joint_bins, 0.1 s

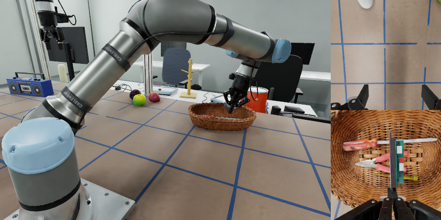R joints 56 -43 54 -90 -81 -56, 704 -648 98, -9 23 -97, 34 -91 -24, 3. L joints -92 -88 -89 -92 89 -2, 479 221 356, 2 -3 -100, 0 -100 3, 87. Camera -184 -728 420, 84 40 -36, 43 -90 1

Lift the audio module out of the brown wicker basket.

128 128 127 129 128 128 0 128 128 128 128 128 128 255
